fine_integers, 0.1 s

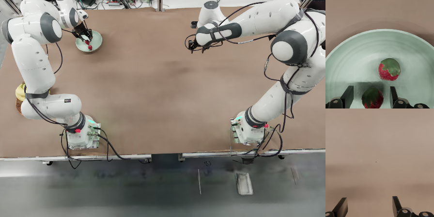R 445 -227 148, -1 1 -100, 1 -100 -1, 63. L 668 574 31, 1 0 -100, 2 -100 0, 52. Camera -312 24 1131, 35 -1 -94, -3 -100 0
44538,-22682,14847,-31351,-150,93,6349,66782,57405,3134,31379,303,158,5226

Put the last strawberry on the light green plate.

44555,-22673,14841,-31356,-149,92,6375,65346,57055,9942,31430,174,23,6393
